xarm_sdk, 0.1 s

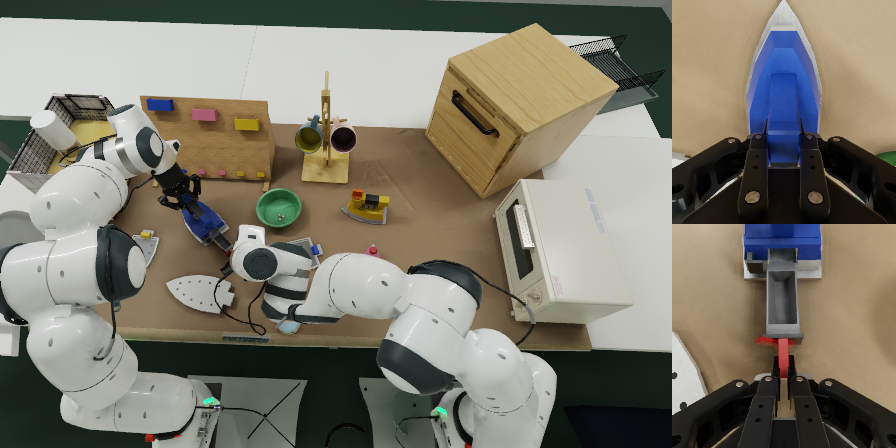R 400 276 33, 39 40 -83, 72 -70 0, 8. L 544 428 69, -23 -24 -94, 73 -68 0, 25. Camera -28 -24 1046, 48 1 -88, 3 -100 1
right.set_servo_cartesian([400.0, 275.7, 32.8, 179.7, -34.2, 46.1])
right.set_gripper_position(82)
left.set_servo_cartesian([544.0, 428.1, 68.7, 179.8, 19.4, 46.8])
left.set_gripper_position(242)

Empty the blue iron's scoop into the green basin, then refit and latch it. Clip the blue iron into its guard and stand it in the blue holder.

right.set_servo_cartesian([404.5, 281.0, 33.5, 179.7, -34.2, 46.1])
right.set_gripper_position(2)
left.set_servo_cartesian([539.2, 426.9, 61.7, 180.3, 19.8, 46.8])
left.set_gripper_position(2)
